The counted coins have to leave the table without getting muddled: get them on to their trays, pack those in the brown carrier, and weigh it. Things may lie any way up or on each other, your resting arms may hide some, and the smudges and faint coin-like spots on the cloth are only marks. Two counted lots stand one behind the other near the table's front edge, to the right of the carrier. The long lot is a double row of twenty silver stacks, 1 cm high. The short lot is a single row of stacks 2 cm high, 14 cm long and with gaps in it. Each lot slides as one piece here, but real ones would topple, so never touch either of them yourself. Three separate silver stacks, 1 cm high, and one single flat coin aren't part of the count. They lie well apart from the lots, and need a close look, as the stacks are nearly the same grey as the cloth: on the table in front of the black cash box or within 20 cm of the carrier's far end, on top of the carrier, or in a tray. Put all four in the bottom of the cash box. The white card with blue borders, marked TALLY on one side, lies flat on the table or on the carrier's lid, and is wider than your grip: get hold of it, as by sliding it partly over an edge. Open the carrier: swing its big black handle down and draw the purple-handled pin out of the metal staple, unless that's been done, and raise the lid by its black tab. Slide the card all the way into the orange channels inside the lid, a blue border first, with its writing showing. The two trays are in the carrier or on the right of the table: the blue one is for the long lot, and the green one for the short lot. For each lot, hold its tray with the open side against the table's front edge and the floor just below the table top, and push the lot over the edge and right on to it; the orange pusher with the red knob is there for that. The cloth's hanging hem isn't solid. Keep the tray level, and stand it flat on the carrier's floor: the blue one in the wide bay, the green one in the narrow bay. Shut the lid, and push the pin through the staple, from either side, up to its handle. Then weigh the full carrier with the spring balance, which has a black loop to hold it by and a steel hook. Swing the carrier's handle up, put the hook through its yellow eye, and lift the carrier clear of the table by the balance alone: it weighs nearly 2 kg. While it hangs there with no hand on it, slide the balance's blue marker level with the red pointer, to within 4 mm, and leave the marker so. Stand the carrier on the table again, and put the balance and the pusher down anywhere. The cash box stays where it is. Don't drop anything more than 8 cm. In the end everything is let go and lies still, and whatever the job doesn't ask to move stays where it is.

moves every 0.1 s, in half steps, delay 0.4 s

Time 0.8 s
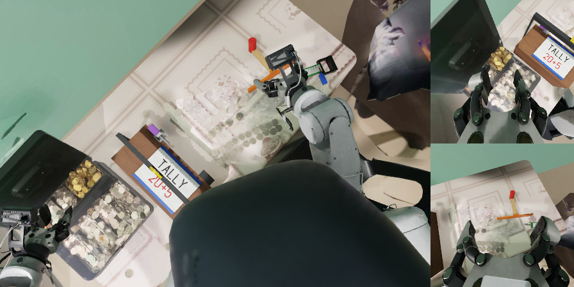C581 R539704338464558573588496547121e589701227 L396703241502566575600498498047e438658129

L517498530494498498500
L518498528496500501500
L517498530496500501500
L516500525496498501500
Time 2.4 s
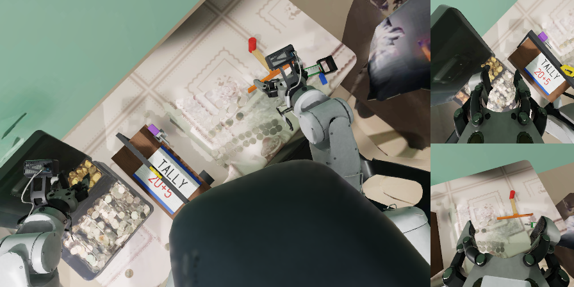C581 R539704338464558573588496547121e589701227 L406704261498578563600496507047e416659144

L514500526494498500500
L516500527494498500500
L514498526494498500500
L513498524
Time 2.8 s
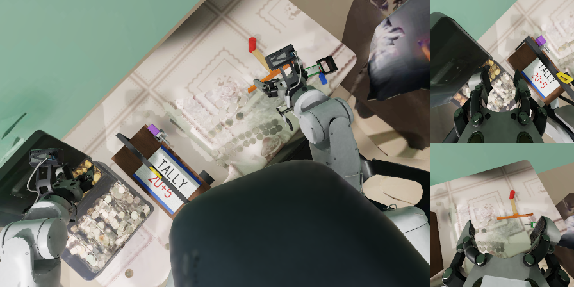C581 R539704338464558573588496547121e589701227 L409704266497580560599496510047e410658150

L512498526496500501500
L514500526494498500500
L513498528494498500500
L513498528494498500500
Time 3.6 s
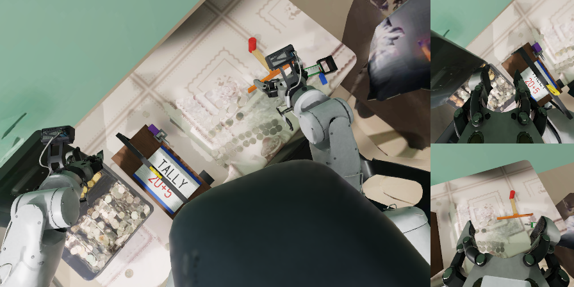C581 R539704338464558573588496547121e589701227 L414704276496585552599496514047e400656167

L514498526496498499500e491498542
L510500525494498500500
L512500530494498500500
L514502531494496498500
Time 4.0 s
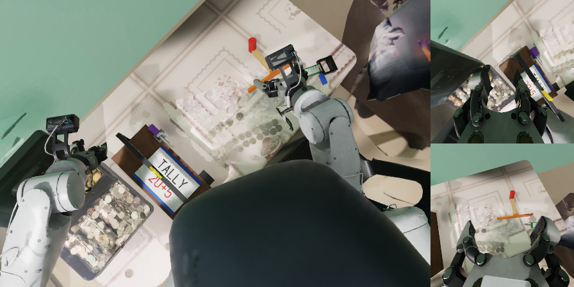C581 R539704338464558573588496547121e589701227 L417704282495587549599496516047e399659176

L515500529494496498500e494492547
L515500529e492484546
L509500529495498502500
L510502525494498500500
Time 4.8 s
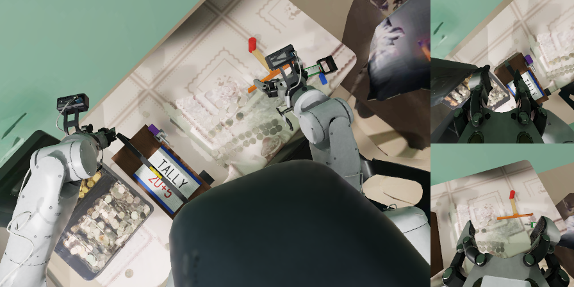C581 R539704338464558573588496547121e589701227 L422705292494591541598497521047e398660193

L512512526496496501500
L514514524494498498500
L513514524494498498500e503486537
L510512521e499478532
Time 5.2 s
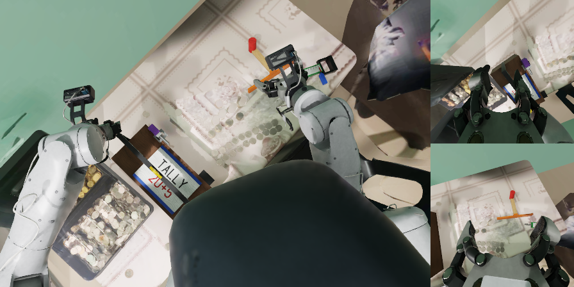C581 R539704338464558573588496547121e589701227 L424707296494592538597497523047e398659200

L505514517496498501500
L505520515
L510524514496498501500
L507524515
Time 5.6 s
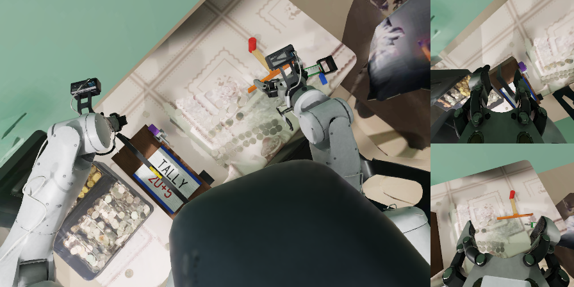C581 R539704338464558573588496547121e589701227 L427710301494594535597497525047e400659207

L509524516496498501500e506492524
L507526515e504490525
L507524515496498501500
L506522513
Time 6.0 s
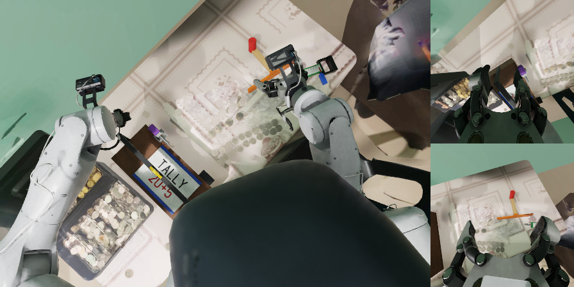C581 R539704338464558573588496547121e589701227 L428714304494594532597498526047e401658211

L507522511
L505524510
L505530508496500499500
L505532508e508500518
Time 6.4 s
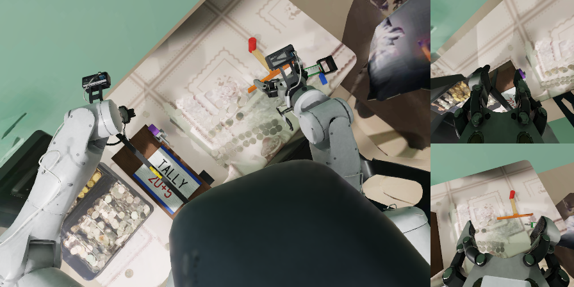C581 R539704338464558573588496547121e589701227 L430719307493595530596498527047e403658216

L505530508496498499500e508500518
L505528510
L507526511497498501500
L505526508
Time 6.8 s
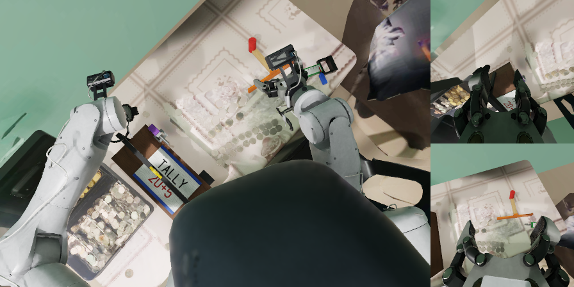C581 R539704338464558573588496547121e589701227 L431724309494596529596498528047e405660218

L505526508
L505528508498498499500
L506532507
L505532508496498499500
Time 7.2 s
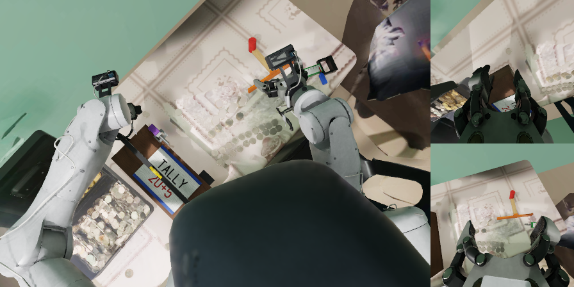C581 R539704338464558573588496547121e589701227 L432729311493596527596499529047e407661221

L505532508
L507530509496500499500
L508530507
L506526507496498501500
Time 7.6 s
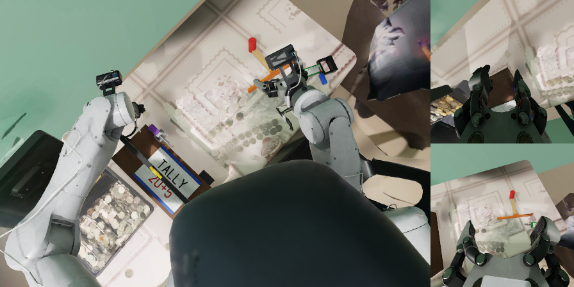C581 R539704338464558573588496547121e589701227 L432734313493596526595499530047e410663223

L505524504
L504522506
L504520508
L505520504
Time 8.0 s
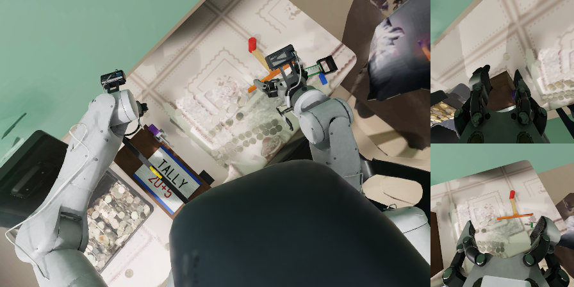C581 R539704338464558573588496547121e589701227 L433740315494597524595499530047e413664226

L503518503498500499500
L503516503
L503514503
L505514504498498499500
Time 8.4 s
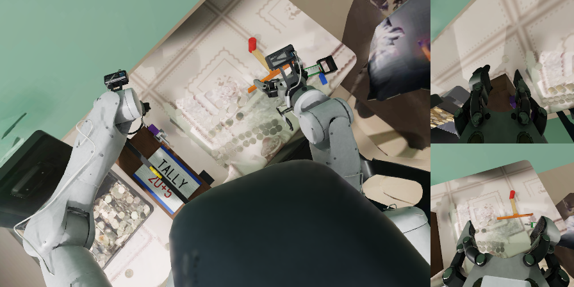C581 R539704338464558573588496547121e589701227 L434744317493597523595499531047e416666228

L504514501
L503510503
L503510503
L504510501
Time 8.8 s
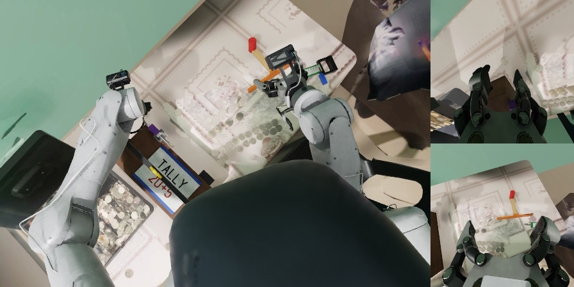C581 R539704338464558573588496547121e589701227 L435746318493597522595499531047e418666230

L504512501
L504512501498500499500
L504512501
L503510503
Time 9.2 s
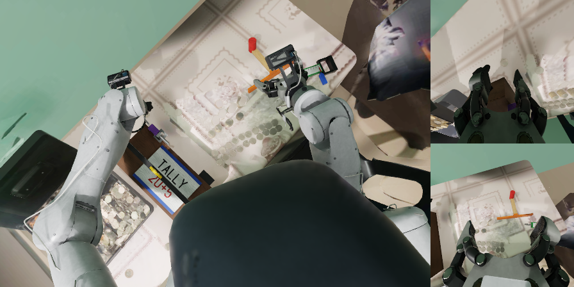C581 R539704338464558573588496547121e589701227 L435748318493597522595499532047e420667231

L501510503
L503510503498500499500
L504508501
hold
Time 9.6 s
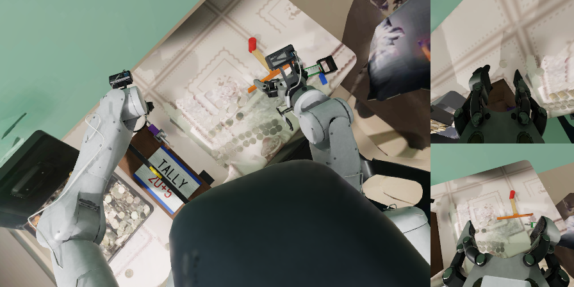C581 R539704338464558573588496547121e589701227 L435750319493598521595500532047e421668232

hold
hold
hold
L500512500
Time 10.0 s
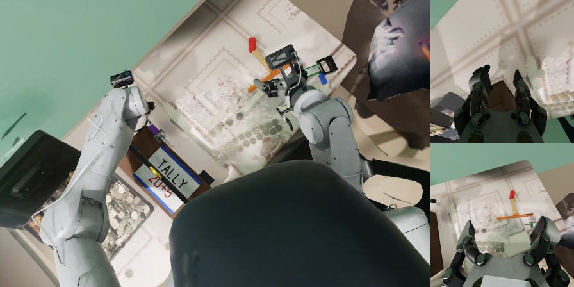C581 R539704338464558573588496547121e589701227 L436752319494598520595500532047e423668233

L501524498
L501532496
L502534494
L500528494
L500528494
L501530496
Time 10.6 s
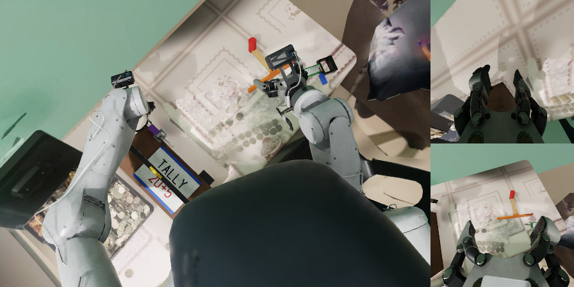C581 R539704338464558573588496547121e589701227 L436754320494598521595500532047e424669233

L503530497
L501520498
L499510497500498500460
L501504498500498500460
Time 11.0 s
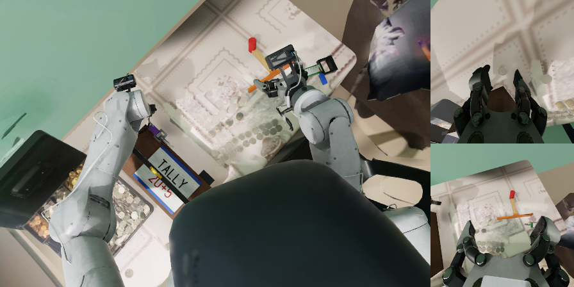C581 R539704338464558573588496547121e589701227 L436760319494598520595500532047e426670233

L501502498500500500466
L501502498500500500480
L501502498500500500480
L501502498500500500480
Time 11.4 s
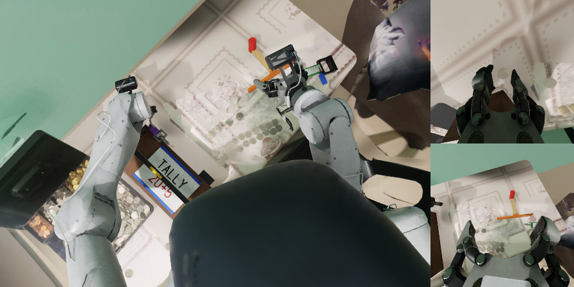C581 R539704338464558573588496547121e589701227 L436763319493598520595500532028e428671234

L501490498
L501478498
L498470499
L495468502
L495468502
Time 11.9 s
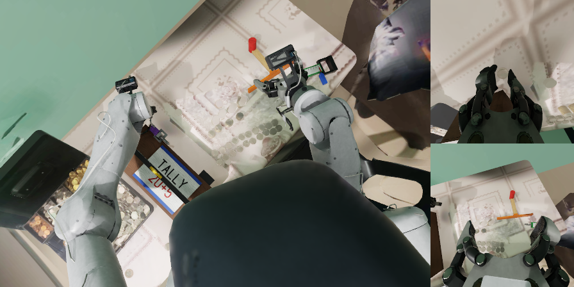C581 R539704338464558573588496547121e589701227 L436763319494598520595500532021e428671234

L495468502
L495466502
L497472503
L497486501
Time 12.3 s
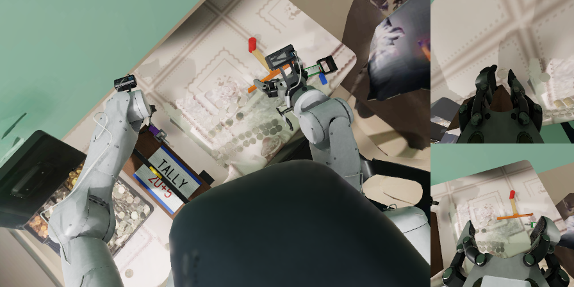C581 R539704338464558573588496547121e589701227 L436757319494598520595499532021e425670233

L496496499
L496500499
L496500499
hold
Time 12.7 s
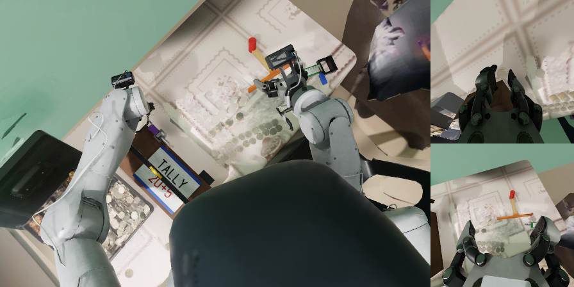C581 R539704338464558573588496547121e589701227 L436752319494598520595499532021e423668232

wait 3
L497488497
L496478492
L496470492
L496470492
L498470493
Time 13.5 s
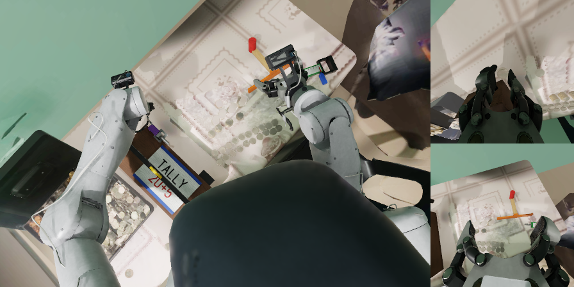C581 R539704338464558573588496547121e589701227 L436752319494598520595500532021e422668232

L498470493
L498468493
L496468494
L497480497
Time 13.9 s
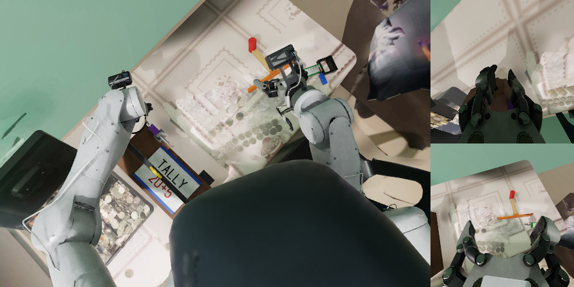C581 R539704338464558573588496547121e589701227 L436747316494598520595500532021e419666230

L497480497
L498476493
L496470492
L498468493
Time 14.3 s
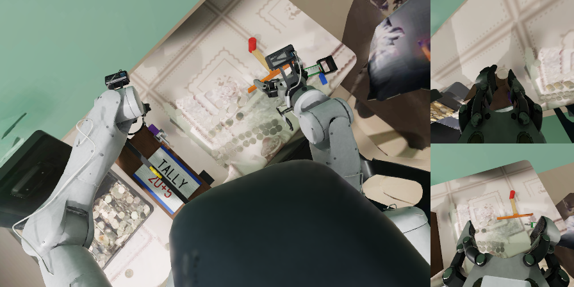C581 R539704338464558573588496547121e589701227 L435741315494598520595500532021e415665229

L498468495
L498468495
L496468492
L496468492
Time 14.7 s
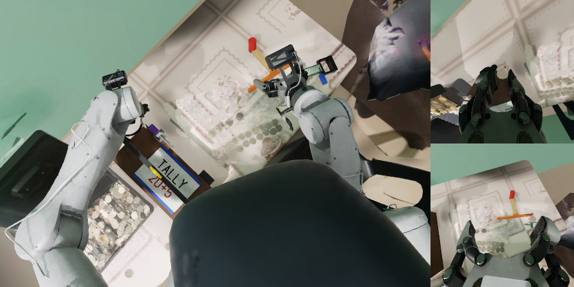C581 R539704338464558573588496547121e589701227 L435737313494598520595500532021e413663227

L497480497
L499480497
L498474493e485474501
L498468495e481468499
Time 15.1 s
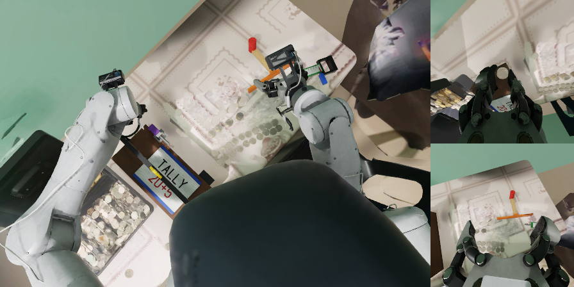C581 R539704338464558573588496547121e589701227 L435731311493598520595500532021e410661226

L493468495
L498468493
L499470491
L498470493
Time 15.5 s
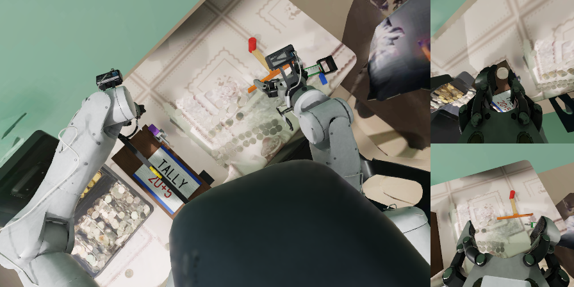C581 R539704338464558573588496547121e589701227 L435727310494598520595499532021e408658225

L496470492
L499478496e489472502
L500480494e487470500
L495476492
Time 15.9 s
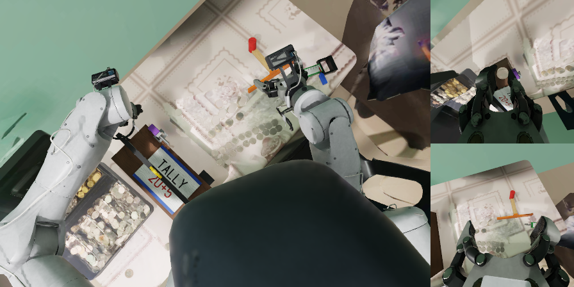C581 R539704338464558573588496547121e589701227 L434721308493598520595500532021e405654224

L495470490
L498470489
L498472487
L498472487e485466494
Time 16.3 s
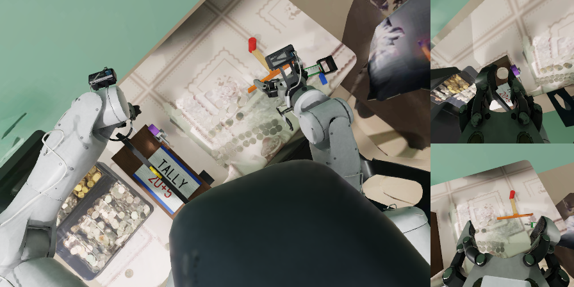C581 R539704338464558573588496547121e589701227 L434717306494598520595500532021e403650223

L498470489e485462494
L493468491
L495474485
L496480477
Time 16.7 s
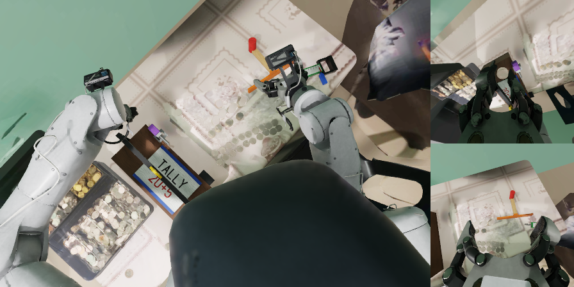C581 R539704338464558573588496547121e589701227 L434711303494598520595500532021e400646222

L496482475498500499490
L496482477e487470484
L496480477e487466484
L492480476
